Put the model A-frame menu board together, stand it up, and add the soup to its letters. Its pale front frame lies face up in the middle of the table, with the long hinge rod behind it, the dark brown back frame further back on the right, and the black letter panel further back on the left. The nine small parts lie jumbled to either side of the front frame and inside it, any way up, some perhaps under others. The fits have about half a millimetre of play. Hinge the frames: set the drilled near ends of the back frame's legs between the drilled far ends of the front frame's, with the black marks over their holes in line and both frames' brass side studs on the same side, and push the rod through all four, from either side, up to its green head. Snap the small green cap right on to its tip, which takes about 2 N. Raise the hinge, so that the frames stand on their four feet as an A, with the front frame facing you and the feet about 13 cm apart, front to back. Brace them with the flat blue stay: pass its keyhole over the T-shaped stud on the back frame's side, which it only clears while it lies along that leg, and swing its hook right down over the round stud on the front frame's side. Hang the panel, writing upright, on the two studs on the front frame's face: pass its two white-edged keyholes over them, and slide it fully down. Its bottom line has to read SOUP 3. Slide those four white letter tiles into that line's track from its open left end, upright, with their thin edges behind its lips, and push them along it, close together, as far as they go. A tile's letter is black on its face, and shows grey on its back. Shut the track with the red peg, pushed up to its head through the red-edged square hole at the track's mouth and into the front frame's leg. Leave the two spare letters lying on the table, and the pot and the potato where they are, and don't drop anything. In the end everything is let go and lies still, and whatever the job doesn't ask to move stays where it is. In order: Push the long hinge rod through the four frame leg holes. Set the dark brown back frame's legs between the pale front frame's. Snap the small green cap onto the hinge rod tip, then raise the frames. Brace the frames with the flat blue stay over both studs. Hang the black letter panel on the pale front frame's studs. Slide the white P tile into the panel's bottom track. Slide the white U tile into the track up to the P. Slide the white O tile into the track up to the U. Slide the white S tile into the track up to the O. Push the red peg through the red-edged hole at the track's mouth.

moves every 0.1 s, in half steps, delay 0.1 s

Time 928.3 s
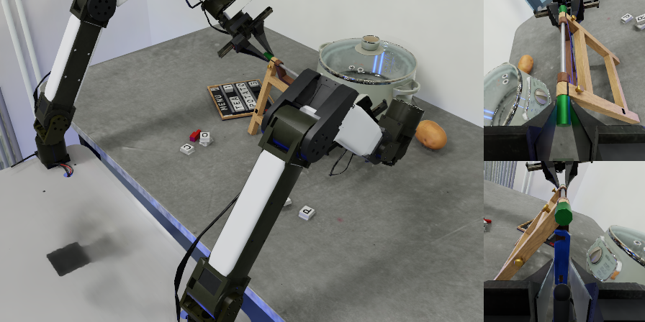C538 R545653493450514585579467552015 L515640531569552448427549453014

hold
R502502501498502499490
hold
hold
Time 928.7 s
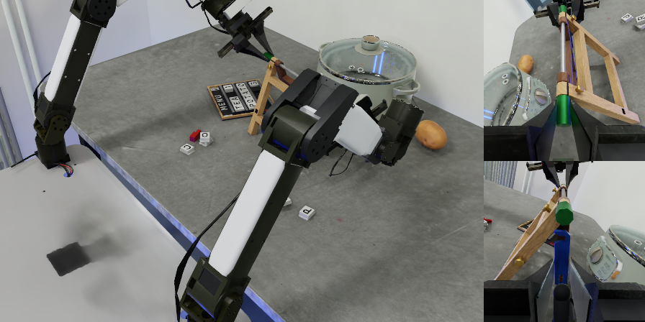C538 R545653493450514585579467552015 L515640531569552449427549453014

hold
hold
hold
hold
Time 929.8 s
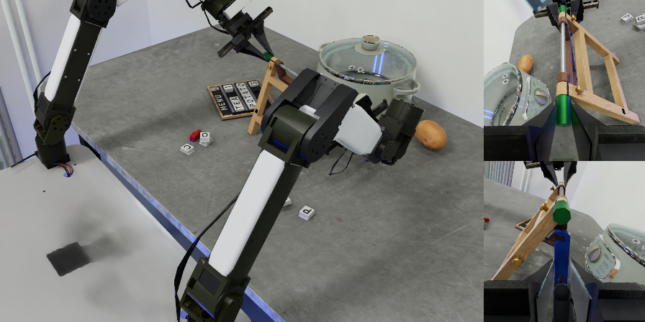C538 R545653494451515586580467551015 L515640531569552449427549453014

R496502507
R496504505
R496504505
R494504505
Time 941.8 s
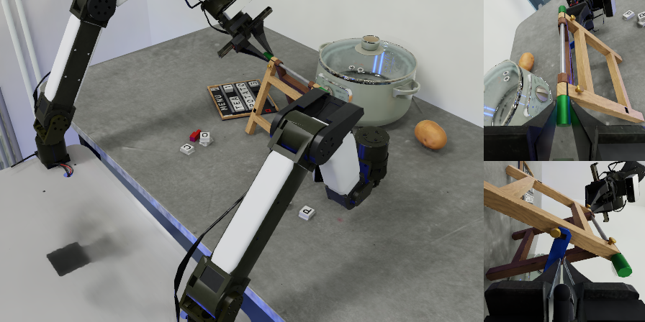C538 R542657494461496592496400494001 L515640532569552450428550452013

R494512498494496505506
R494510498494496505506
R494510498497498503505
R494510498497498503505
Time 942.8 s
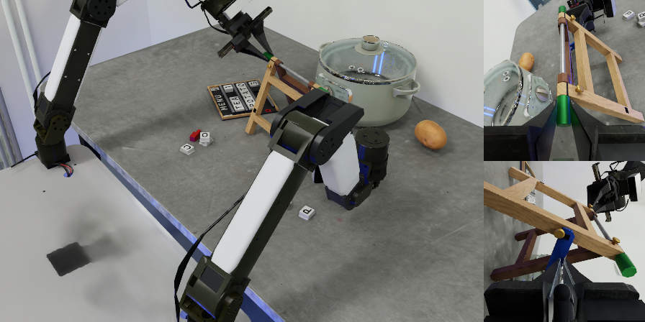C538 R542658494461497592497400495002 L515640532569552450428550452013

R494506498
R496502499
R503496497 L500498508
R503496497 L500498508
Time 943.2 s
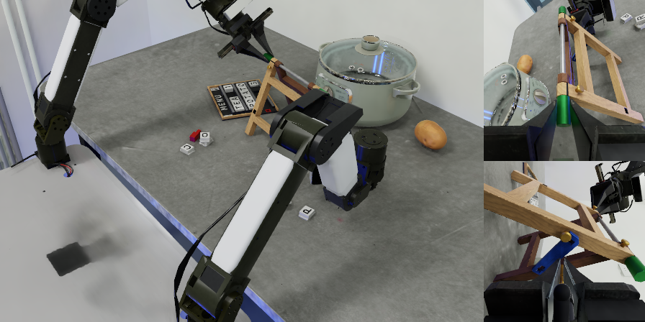C538 R540660495460498592499400498002 L515640530568552448427549453014

R503496497 L500500508
R503496497 L500500508
R503496499 L500498506
R503498499 L500498506
R503498499 L500500506
R503496499 L500500506
R503498499 L500500506
R502498501 L501500504
L501500504
R501498503 L501500504
L501500504
L501500504503500499514
L501500504503500499513
R501498503 L501500504502500501510
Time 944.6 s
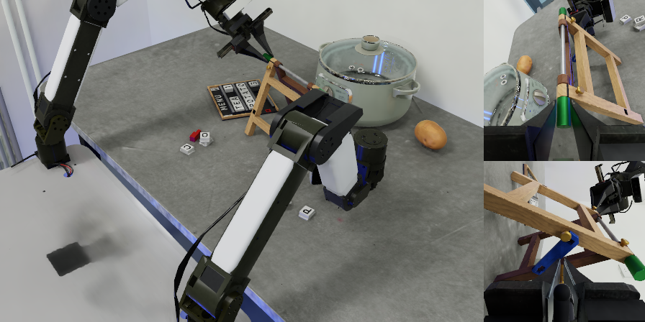C538 R540660495459498591499400498002 L515640530568550447427549453019

R506498500 L500506513505496504500
R506500500 L498510512505496504500
R506500500 L497510510505496504500
R506500500 L485496516
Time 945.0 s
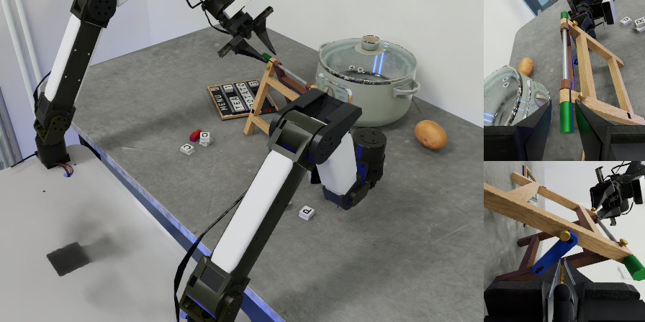C538 R539660495458498591499400497002 L515640530568551447427550453025

R504500499 L470482524
L472474510499490504514
L483472495496482507514
L505478458490460514509
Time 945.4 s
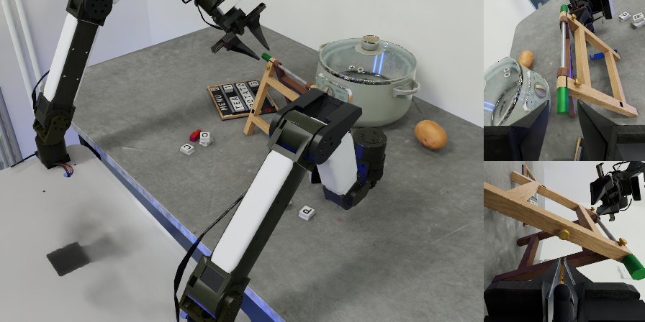C538 R539660495458498591499400497002 L511638533569553451428548450033

L519486433485440521500
L531484422479422521500
L534482425476412516500
L531496428472406510500
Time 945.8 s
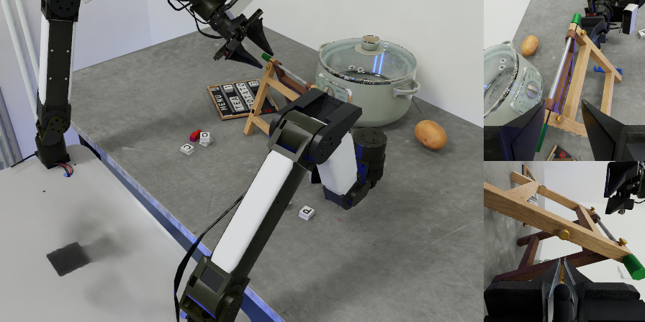C538 R539660495458498591499400497002 L513637519575560472444534424038

L529504427471404506500
L529514427471404497500
L526522429471404493500
L526532430473404485500
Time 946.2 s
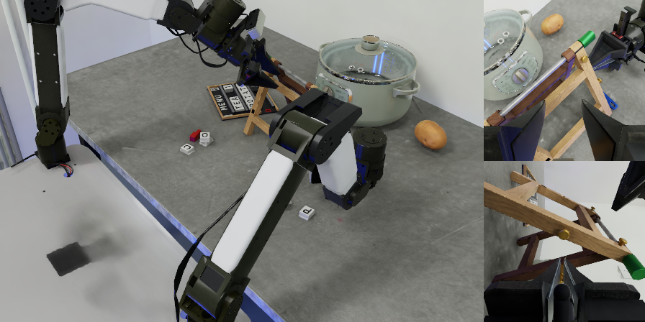C538 R540660495459498591499400497002 L518640504577563502485521404038

L525540432474404482500
L523530453478416476500
L520518470483428474500
L525516495489456480500
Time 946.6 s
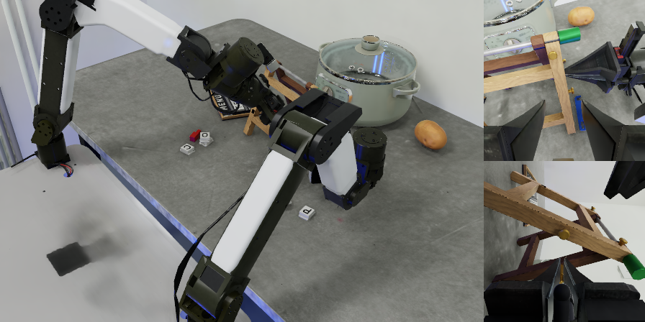C538 R540660495459498591499400497002 L523649487571560536541506409038

L530520511497476489500
L529512515500492494500
L526504518500494494500
L519498514500496494500
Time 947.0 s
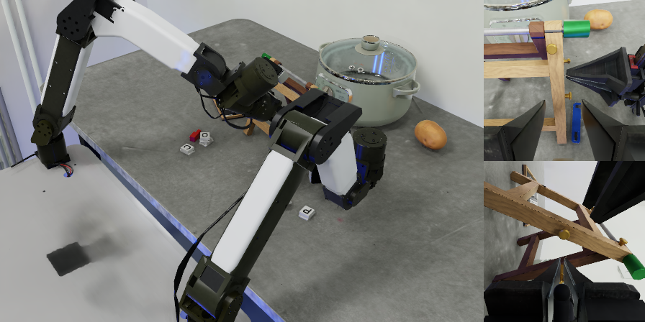C538 R540660495459498591499400497002 L527654489568558545554502416038

L514496509
L508494502
L506492502
L506492502
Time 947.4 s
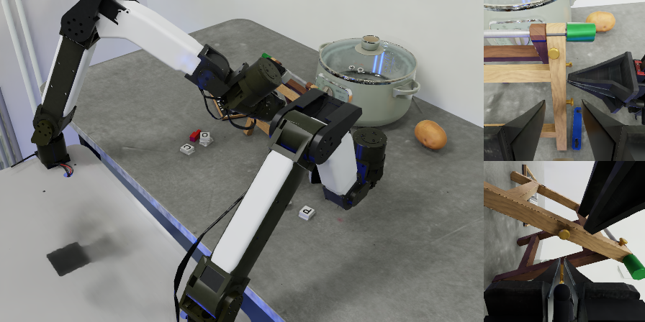C538 R540660495459498591499400497002 L528655490568558545555501416038

L506492502
L506492502
L503494503
L501496503
hold
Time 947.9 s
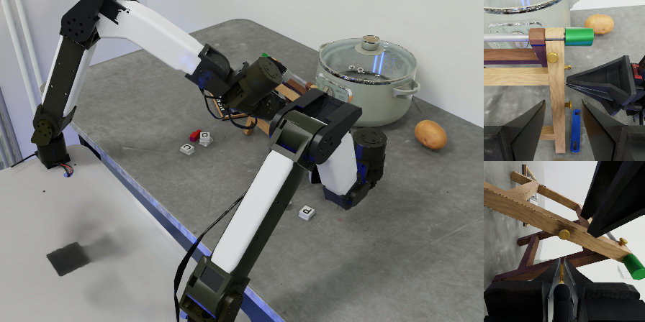C538 R540660495459498591499400497002 L529654490569557545555500416038

hold
hold
R508500480
R519500460
R520500448492500504522
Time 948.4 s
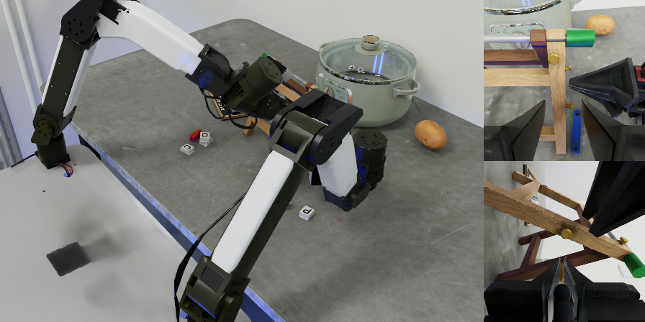C538 R541661493460498592499400498002 L529654490569557545555500416038

R512494447487498509522
R498494451478500516513 L496502486493506508461
R492500451470504524500 L491504474486510519461
R490502457467506525500 L485536466482512526475
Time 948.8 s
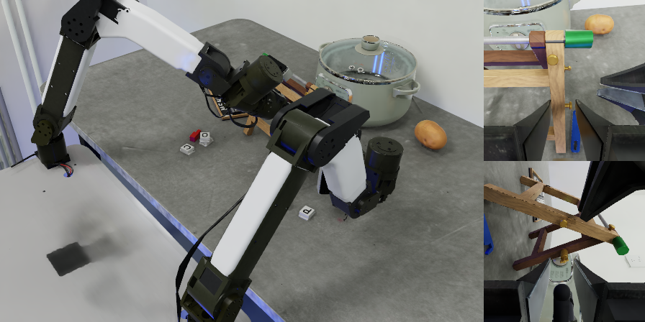C538 R544660483462505592506400508024 L529654489568559544554500416015

R490504464469506526500 L482568469483512528494
R491506474478506518500 L484570476488510524500
R491504476478506516500 L487566481490508518500
R493500475478508518500 L488568484489506515500
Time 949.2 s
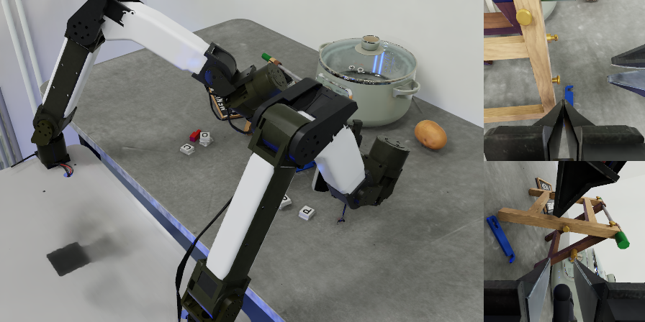C538 R542661477465516592520405524025 L527662485562571534548500412000

R493498475478508518500 L488574484491506516500
R492500470475510521500 L493570489491506514500
R488502465471514525500 L498564493493504510500
R487500460469516526500 L505556497494504506500
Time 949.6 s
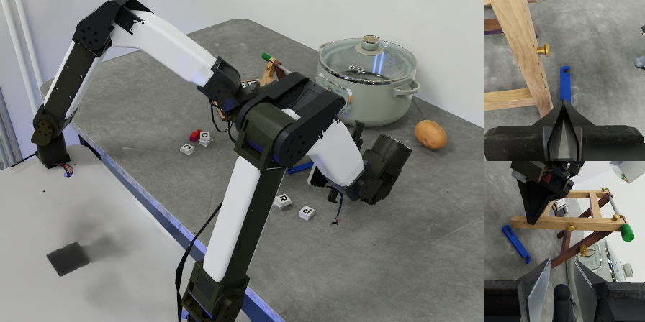C538 R541661472469526591533413536025 L526674483556577529545500411000

R489500461468518528500 L508552500496502505500
R490500459470520530500 L506534500
R488502459470520530500 L503522499
R487500460470522528500 L501510496
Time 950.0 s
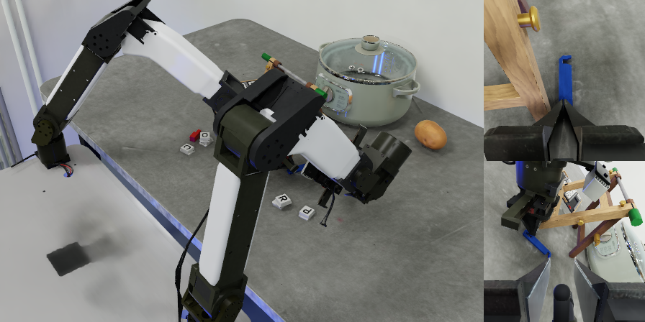C538 R539661465474539588550427547025 L527682483554579528545501411000

R487500460470524528500 L501512498
R489498461472526529500 L488512490
R489498461473526527500 L478512483
R487498460473528527500 L472508477
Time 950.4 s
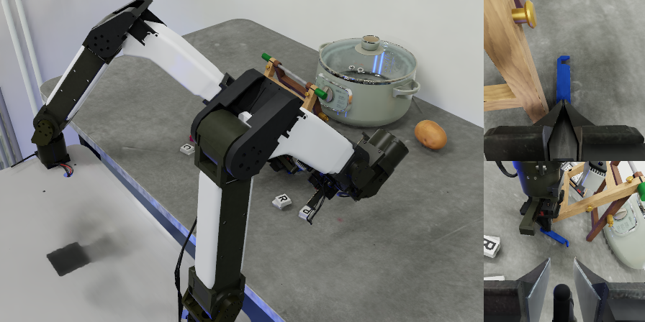C538 R538662457481551584568445549025 L527683483555579528545500411000

R487498460473528527500 L470506476
R490498459475530526500 L467506477
R490498459476532524500 L467508477
R489496461476534522500 L467508477
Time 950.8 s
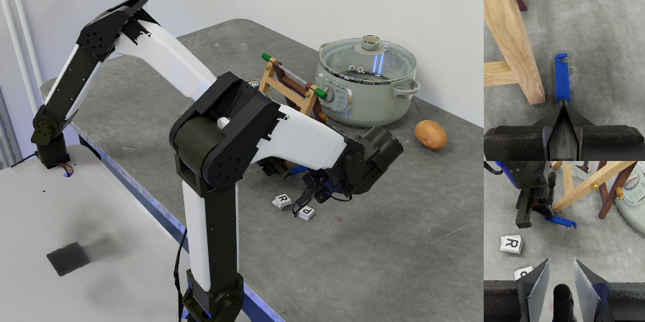C538 R536662450487563577583464543025 L523683479556578528545500411000

R489496461478534523500 L467508477
R489496461478534523500 L472508483
R487496460479534521500 L477508487
R489496461480536519500 L482508490
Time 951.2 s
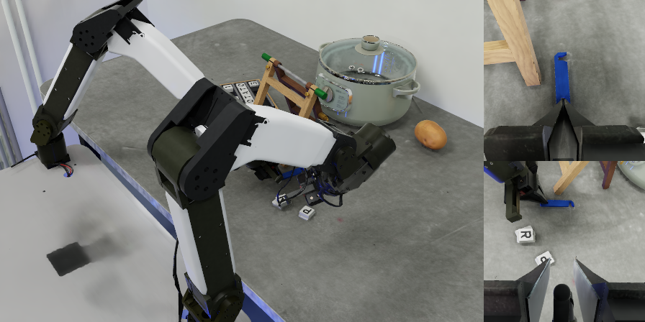C538 R535663442494573568594481529025 L519683476556578528545500411000

R489496461482538517500 L484508491
R488496463482538517500 L487508494
R488494463483538516500 L489508495
R488494463483540514500 L489496496
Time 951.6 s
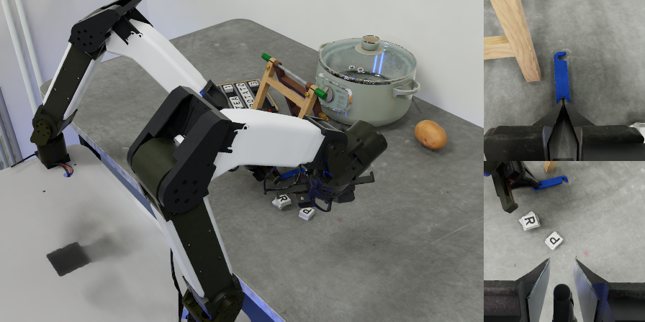C538 R533663434501581558599493507025 L518683475556578528545500411000

R488494463485540514500 L489484496
R488496463486542512500 L490478497492500512528
R488496463486542510500 L495474496486496519528
R490494464487542509500 L494480498481492528521
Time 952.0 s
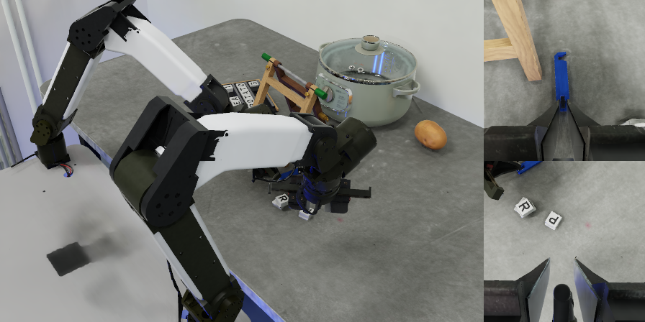C538 R531663427508588547598500483025 L518680475553581526545500411015

R492494464487540509500 L489492501482492532500
R494494477492528506500 L484506499487494527500
R495494482495524503500 L482508498490496524500
R496492486497522501500 L486504498489496522500
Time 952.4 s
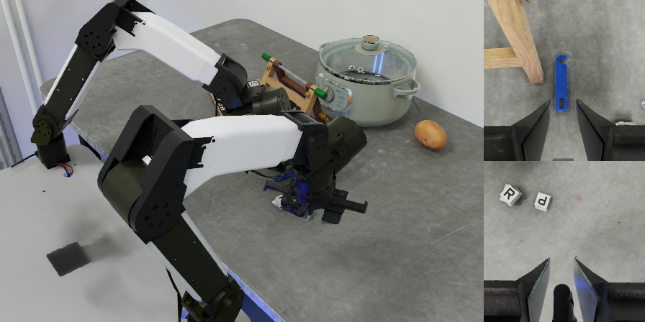C538 R530663421513592536592502462025 L518677475540589521549498413027

R496492484497520501500 L489500501489494522500
R496494486497518501500 L489502501490494520500
R496494492500512500500 L486506498493496515500
R496492492498514499500 L486504498493496515500
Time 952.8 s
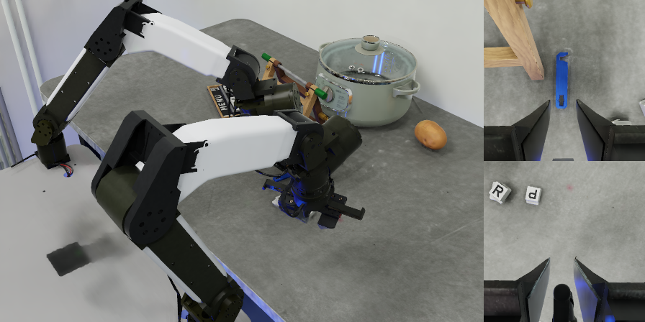C538 R529663418516593532587501451025 L518676475531594517551499414027

R497492491498516499500 L490502499493496517500
R499492491500512500500 L492502500494496513500
R499492496501508498500 L487506500495498511500
R499494497 L490504499495498509500
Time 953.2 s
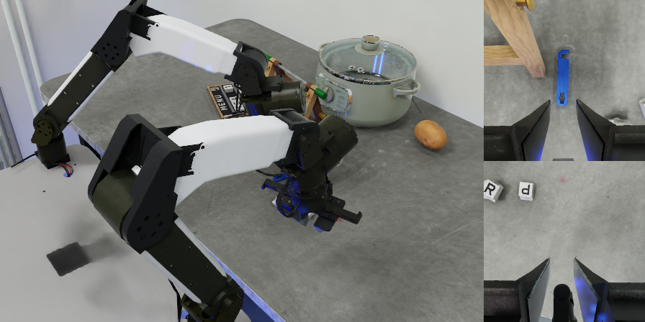C538 R529663416518594528583500445025 L518675475525596515553499415027

R500494500 L492504500496498507500
R499492502 L492504500
R499492502 L492506498
R501492504 L492506498
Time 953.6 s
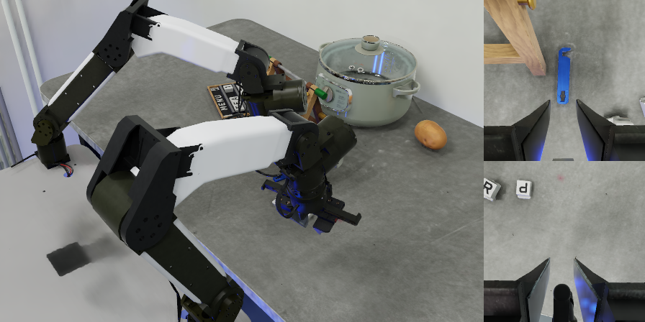C538 R529663415519594527582500443025 L518675475523596513553499415027

R501492504 L494504498
R501494504 L496502499
R501494503
R501496503
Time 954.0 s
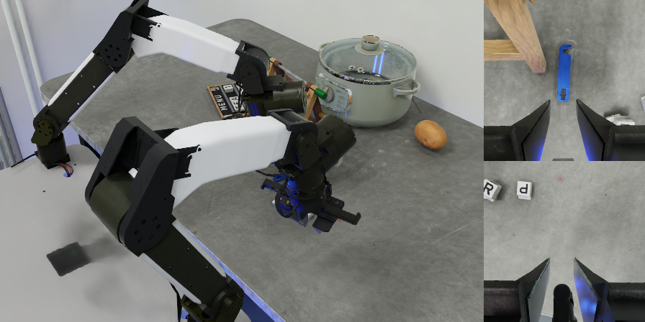C538 R529663415519594527582500443025 L517675475522597513554499416027

R501496503
hold
hold
hold
